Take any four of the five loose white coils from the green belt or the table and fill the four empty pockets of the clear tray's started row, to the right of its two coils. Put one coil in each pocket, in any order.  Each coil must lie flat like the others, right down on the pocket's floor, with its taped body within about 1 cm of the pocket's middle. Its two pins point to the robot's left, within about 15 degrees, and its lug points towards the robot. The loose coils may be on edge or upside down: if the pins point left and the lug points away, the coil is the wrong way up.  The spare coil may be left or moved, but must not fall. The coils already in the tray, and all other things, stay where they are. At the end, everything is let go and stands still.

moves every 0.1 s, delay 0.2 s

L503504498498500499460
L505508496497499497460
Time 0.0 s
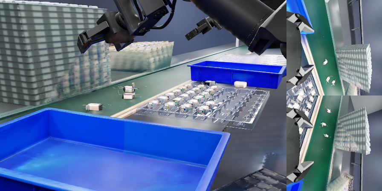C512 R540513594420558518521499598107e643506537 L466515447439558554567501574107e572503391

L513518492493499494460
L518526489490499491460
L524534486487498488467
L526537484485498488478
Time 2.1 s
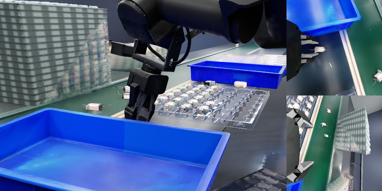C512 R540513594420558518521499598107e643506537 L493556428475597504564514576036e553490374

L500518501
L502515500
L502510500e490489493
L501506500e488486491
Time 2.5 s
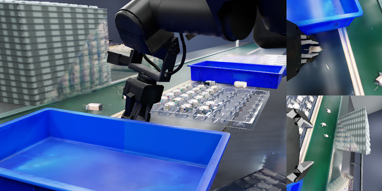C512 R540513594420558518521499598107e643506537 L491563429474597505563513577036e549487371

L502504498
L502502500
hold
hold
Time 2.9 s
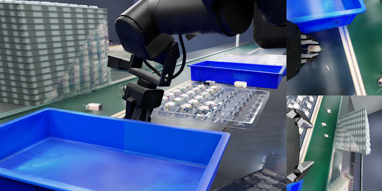C512 R540513594420558518521499598107e643506537 L491564430474597505563513577036e547484370

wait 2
L501500500499501500464
L501500500499501500464
L500500500500500500476
L500500500500500500476e497495497
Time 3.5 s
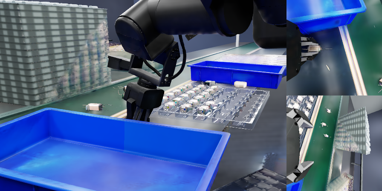C512 R540513594420558518521499598107e643506537 L491564430474597504563514576025e547484370

L500500500500500500476e497495497
hold
hold
hold
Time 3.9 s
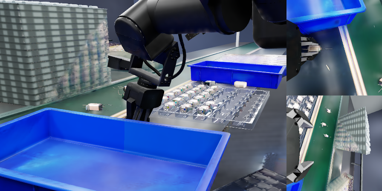C512 R540513594420558518521499598107e643506537 L491564430474597504563514576025e546483369

L500494500
L500487500
L502479505500503501490
L506474511501505501490e489485492
L518475526501511500490e481484494
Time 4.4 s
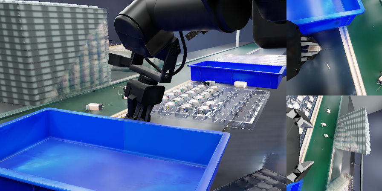C512 R540513594420558518521499598107e643506537 L492560430475597504564514575025e545482369

L527478536501516500490
L538488549502521498490
L541495555502523498490e473515522
L544498559502524498490e472522531
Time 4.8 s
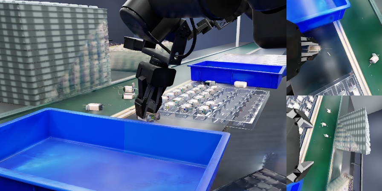C512 R540513594420558518521499598107e643506537 L505552446478597511581512558025e537483372

L543498558502525498490
L543498560502525497490
L542499558502523497490
L543500558501524498490e470518557
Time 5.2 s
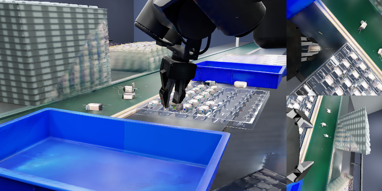C512 R540513594420558518521499598107e643506537 L521552466486597518595508531025e529491386

L543500557501524498490e466510562
L542499555500524498490
L541499554500524498490
L542500555499524498490
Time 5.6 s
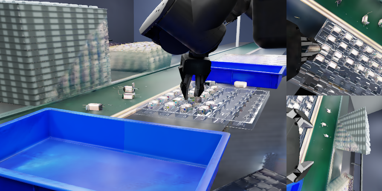C512 R540513594420558518521499598107e643506537 L538551489496597523600504499025e520498411

L542500555499524498490e483488579
L536505548499521499490e486482569
L528509542500518501490
L519511527500512500490
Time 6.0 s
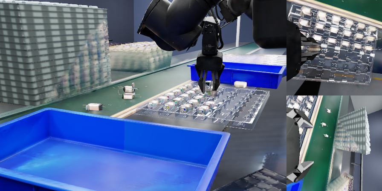C512 R540513594420558518521499598107e643506537 L556552511508597521594500466025e516498439

L512508516500508500490e495487524
L504505506499503501490e492489512
L499501502
hold
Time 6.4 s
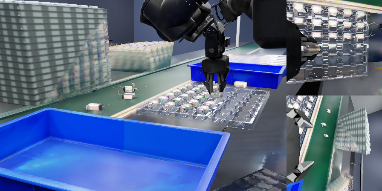C512 R540513594420558518521499598107e643506537 L562555519510597520589500454025e515494452

hold
hold
L501503501
L502505502
L502505502e491490504
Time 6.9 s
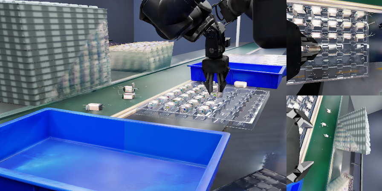C512 R540513594420558518521499598107e643506537 L562556519510598520589500454025e514492453

L503504501e488486505
L498505500
L499506499
L499506500e491489503
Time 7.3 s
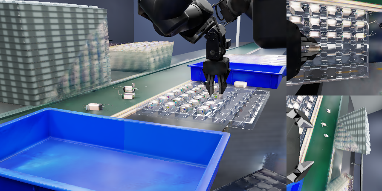C512 R540513594420558518521499598107e643506537 L563558520510598520589500454025e511489455

L500506500e489487504
L497507499
L499505499
L500503499
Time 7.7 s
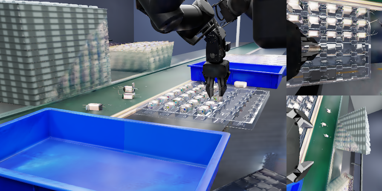C512 R540513594420558518521499598107e643506537 L563560520510598520589500454025e509486456

L500503500e495493501
L500504500e494492502
L498504499
L500500500
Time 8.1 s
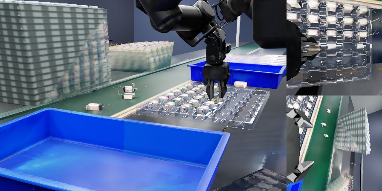C512 R540513594420558518521499598107e643506537 L563561520510597520589500454025e509485457

hold
hold
hold
hold
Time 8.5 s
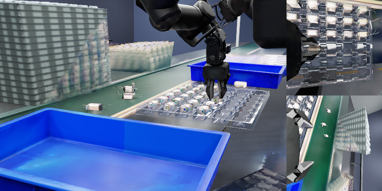C512 R540513594420558518521499598107e643506537 L563561520510598520589500455025e508484457

R500500500500500500460 L500500500500500499514
R500500500500500500460 L501500499500500499505
R495503495500500500460 L500492500
R490505490500500499465 L501484500
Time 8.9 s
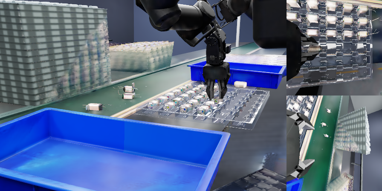C512 R540513594420558518521499598079e642506537 L563561520510598519589500454031e508484457

R477511475498499498478e492503505 L497477497
R466516463498498497488e484506506 L494474492
R456521451498496496500 L486484478e481486481
R450523446497497496500 L481494467e478488468
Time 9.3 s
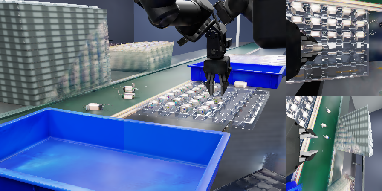C512 R531519583423561517521500598045e636508536 L562553517511598519589499455030e504481453

R446524442496497497500 L476499454
R446523442496496497500 L475498450
R448524442497496496500e456507488 L477495453
R448523443497497496500 L480491459
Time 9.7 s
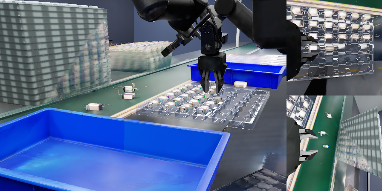C512 R513528564426566513519502598045e623511533 L553552502510597520589500455030e498478441

R448524444496497496500 L487492473e489482471
R448524444497497496500 L491494484e492484484
R448524445497498495500 L496497493
R449524448497498495500 L499499497
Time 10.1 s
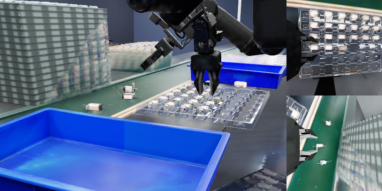C512 R493539542430571508516506598045e606512530 L547549490510598520589500455030e494473427

R449524450498498495500
R450525449498498495500
R455521455499497496500 Le496492503
R461517462500497497500 Le496491503
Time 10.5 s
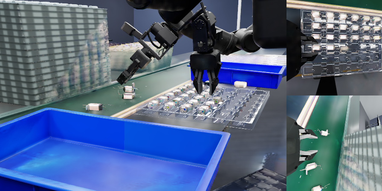C512 R472549519435576502516511598045e587508536 L547549489510598520589500455030e493471426

R473512476501498498500
R483509488502499498500
R493505495
R497501500
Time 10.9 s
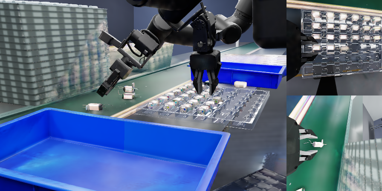C512 R461555507438578499514512598045e572500541 L547549489510598519589500455030e492470426

hold
hold
hold
hold
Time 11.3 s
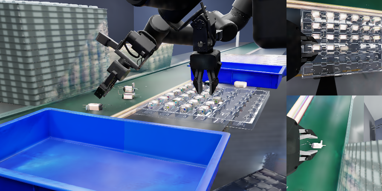C512 R460555507438578500514511599045e569498542 L547549489510598520589500455030e492469426

R496504502
R491508503
R490513503
R491516504501499500500
R495516503
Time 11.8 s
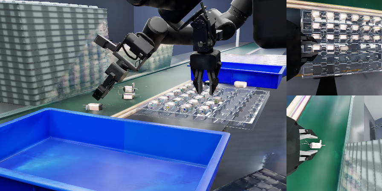C512 R457558508438578500514511598045e567496543 L547549489510598520589500455030e492469426

R498513502
R500509500
R500506500
R500502500
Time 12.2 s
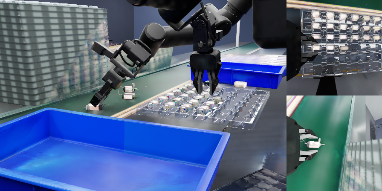C512 R456563509438578500513510599045e564494543 L547549489510598520589500455030e492469426

R500501500
hold
hold
hold
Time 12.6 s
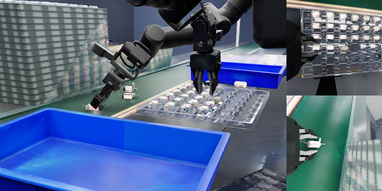C512 R456564509438578500513510599045e563494544 L547549489510598520589500455030e492469426

hold
R499500499499499501460
R499500499499499501460
R500500501500500500468
R501500500500500500475
R500500500500500500475
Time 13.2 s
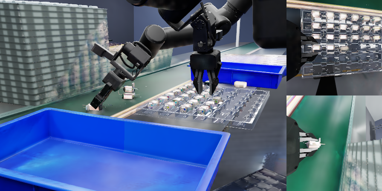C512 R456564509437578499513511599026e564494544 L547549489510598520589500455030e492469426

R500500500500500500475
hold
R500493500
R500487500
R506479502500498500490
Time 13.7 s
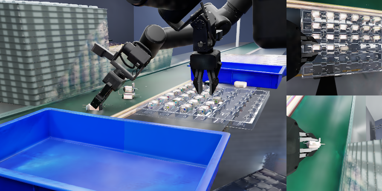C512 R456563509438578500512510599026e564494546 L547549489510598520589500455030e492469426

R513475503500496500490
R530475508500491501490e521500542
R546476511501486500490e531498552
R560487518503481500490
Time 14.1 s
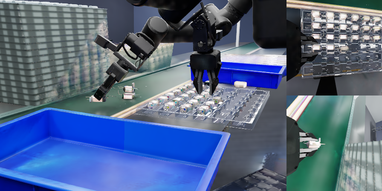C512 R463554509438578494506512599026e570494554 L547549489510598520589500455030e492469426

R566494515502479501490
R573502517503479500490
R572501515502479500490
R571501516502479500490
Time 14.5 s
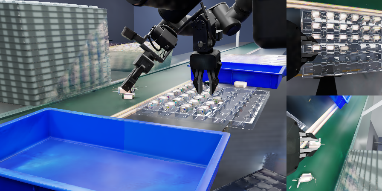C512 R489551516441578480477508597026e586490575 L547549489510598520589500455030e492469426

R572501516502479500490e555476534
R573501516502479501490e556472529
R573501515502479500490
R573501516502479500490
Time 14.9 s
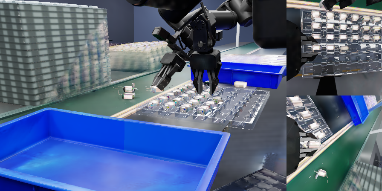C512 R517551523448578465448504586026e607479590 L547549489510598520589500455030e492469426

R572501515501480500490
R574502516501480500490
R574502515501480500490
R567508514501482499490
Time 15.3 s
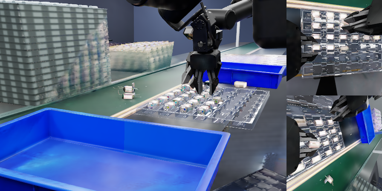C512 R545550530459578452425501566026e626463597 L547549489510598520589500455030e492469426

R558513512501485499490
R540513509501490499490
R526512506500495499490
R511506501
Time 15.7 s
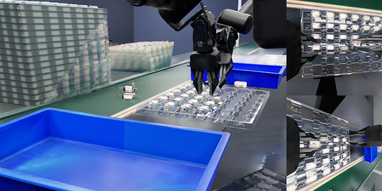C512 R568554535471579446412499547026e637452598 L547549489510598520589500455030e492469426

R505503501
hold
hold
R501502500
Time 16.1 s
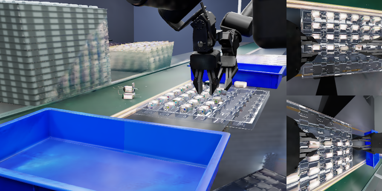C512 R570555535471579445411500546026e638451598 L547549489510598520589500455030e492469426

R501504500
R501506500500499500490
R500505500
R501504499
R501505499
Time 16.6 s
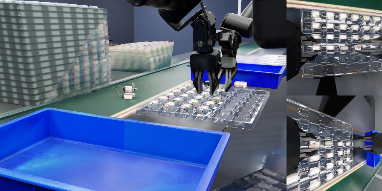C512 R570557536472579445411499545026e638452598 L547549489510598520589500455030e492469426

R501506499
R500504499
R500504499
R500505499
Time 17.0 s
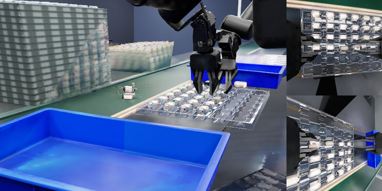C512 R570559536472579445411500545026e638453598 L547549489510598520589500455030e492469426

R500505499
R500504499
R500504499
R501504499
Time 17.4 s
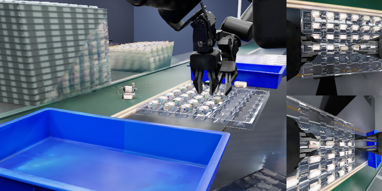C512 R570560536472579445411500545026e637455598 L547549489510598520589500455030e492469426

R501504500
R500500500
R500500500
hold
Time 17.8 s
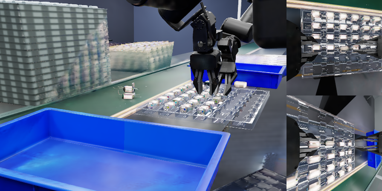C512 R570561535472578445411499545024e637455597 L547549489510598520589500455030e492469426

hold
hold
R500500500500500500514
R501499500500500500506
R501492500500500500505
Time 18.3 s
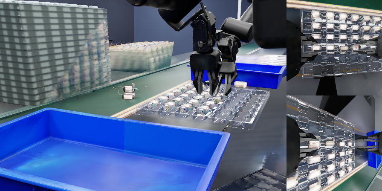C512 R570561535472579445411499545025e637455597 L547549489510598520589500455030e492469426

R500484500
R492477503502500500500
R485474507504500499500
R466482516508499497500
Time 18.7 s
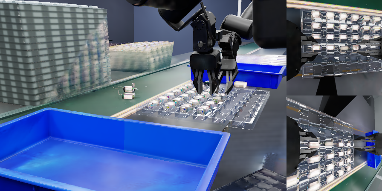C512 R570556536473580446411500545031e637453598 L547549489510598520589500455030e492469426

R451493524513498495500
R433495529516498495500
R426495532518499494500
R422495535519499494500
